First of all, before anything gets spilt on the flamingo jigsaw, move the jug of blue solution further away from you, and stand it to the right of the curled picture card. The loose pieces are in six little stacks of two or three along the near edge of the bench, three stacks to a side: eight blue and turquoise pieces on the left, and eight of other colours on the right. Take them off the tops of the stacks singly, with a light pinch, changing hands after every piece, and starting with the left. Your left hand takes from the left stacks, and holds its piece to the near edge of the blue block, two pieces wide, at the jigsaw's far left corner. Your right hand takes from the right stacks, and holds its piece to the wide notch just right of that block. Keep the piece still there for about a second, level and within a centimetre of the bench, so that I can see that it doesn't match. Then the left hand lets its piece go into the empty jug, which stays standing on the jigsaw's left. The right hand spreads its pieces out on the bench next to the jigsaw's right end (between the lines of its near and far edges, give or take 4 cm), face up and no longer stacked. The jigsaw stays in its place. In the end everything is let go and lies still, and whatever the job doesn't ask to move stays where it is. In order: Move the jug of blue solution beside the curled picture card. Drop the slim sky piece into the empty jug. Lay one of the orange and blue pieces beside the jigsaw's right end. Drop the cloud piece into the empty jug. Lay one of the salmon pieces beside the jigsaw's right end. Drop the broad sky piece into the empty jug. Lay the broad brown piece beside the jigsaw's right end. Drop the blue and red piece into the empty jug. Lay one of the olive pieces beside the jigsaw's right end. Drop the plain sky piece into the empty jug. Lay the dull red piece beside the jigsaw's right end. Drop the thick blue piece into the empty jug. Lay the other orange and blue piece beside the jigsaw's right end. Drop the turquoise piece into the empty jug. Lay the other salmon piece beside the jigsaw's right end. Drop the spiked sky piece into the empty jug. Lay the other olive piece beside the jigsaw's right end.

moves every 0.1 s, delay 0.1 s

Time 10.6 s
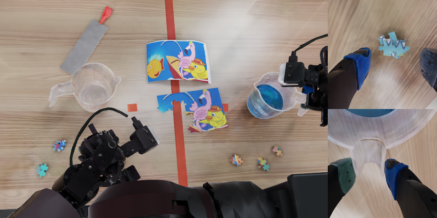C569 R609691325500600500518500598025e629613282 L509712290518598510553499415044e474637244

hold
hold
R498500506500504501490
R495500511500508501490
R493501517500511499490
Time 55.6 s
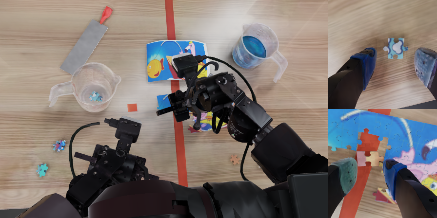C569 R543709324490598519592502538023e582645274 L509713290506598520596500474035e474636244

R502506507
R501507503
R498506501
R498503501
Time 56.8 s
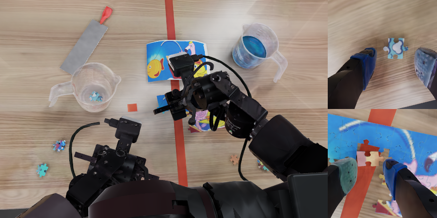C569 R543712326491598519592501538023e582643278 L509713290506598520596500474035e474636244

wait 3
R506492499500496500500
R512484498500492500500
R524486498500486500500
R534492496500482499500
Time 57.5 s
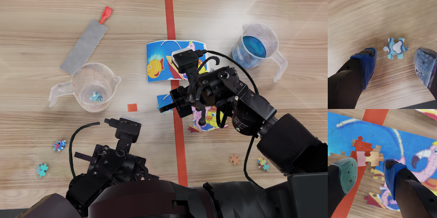C569 R545707327489597520589501546023e586643278 L509713290506598520596500474035e474636244

R528500495499490498500
R529502495500490499500
R530501493499484500500
R528502495500489499500
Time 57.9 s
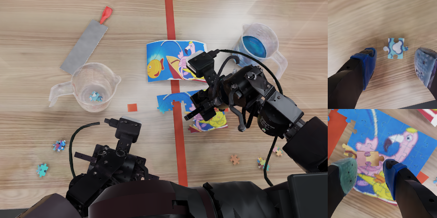C569 R555706326485597518578500563023e597642277 L509713290506598520596500474035e474636244

R531502496500489498500
R531501494499484500500
R527501496499489499500
R530503496500491499500 L500501500500500500495
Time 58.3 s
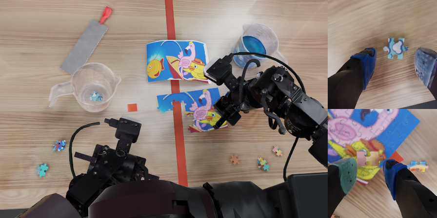C569 R567706325484598515565499576023e607640275 L509713290506598520596500474035e474636244

R530503494500487501500 L500501500500500500495
R532510494499492498500 L500501500500500500495
R527516495 L500501500499500500495
R512516495 L500500500499500500495
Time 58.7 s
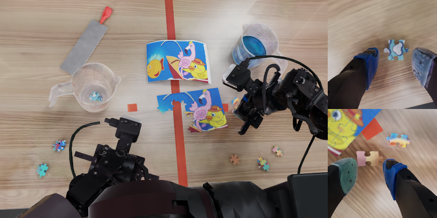C569 R577708324481597514556499583023e613637274 L509713291506598520596500473029e474637244

R506514495 L500500500500500500495
R502508496499500500514 L500500499500500500495
R498504497499499501509 L500500499499500500495
R497502497
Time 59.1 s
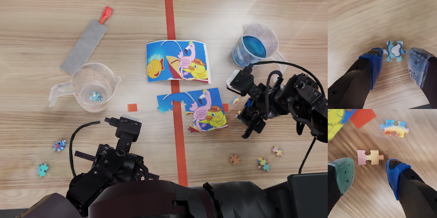C569 R580712323482598513556499583031e613637274 L509713291506598521596500473023e474637244

R498501497
R498501498
R499501498
R498492497500500500500
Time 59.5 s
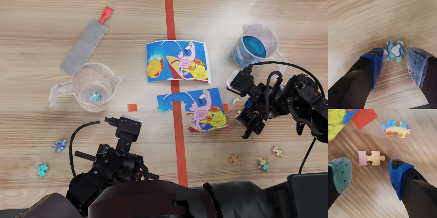C569 R580712323482598513555500583033e613637273 L509713291506598520596500474022e474637244

R499483497
R498480488500504500500
R499482479501508500500
R497491465499508500500 L500495499
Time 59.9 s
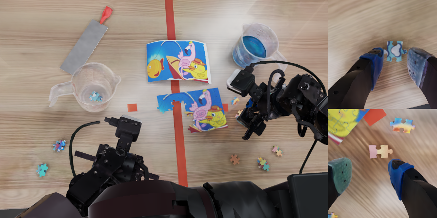C569 R578706320483598514558499581033e616636271 L509713291506598520596500474022e474637244

R497498461498508500500 L500490498
R497500466498506500500 L500489500
R498500472499505500500 L498487500502500501495
R499499477500504500500 L498485498501500501495
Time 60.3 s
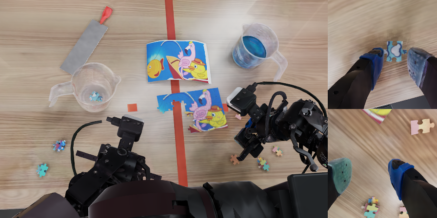C569 R576705307483597515566500575033e620635263 L509710290507598519596499473022e473636244

R500500480499504500500 L498485499502500500495
R500500484499503500500 L497488500502500500508
R500499491 L497493500
R500499493500502499500 L498496502e502501494
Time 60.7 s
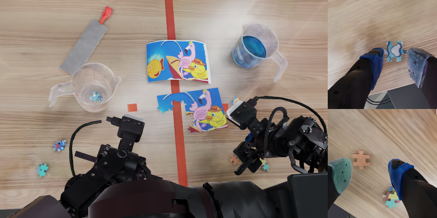C569 R575705300484598514570501572033e621635258 L509705289507598519596499472022e471633243

R500499494 L498498502e504502494
R500499492500502500500 L500499502
R500499492 L502499501
R500500491500502500500 L501498503
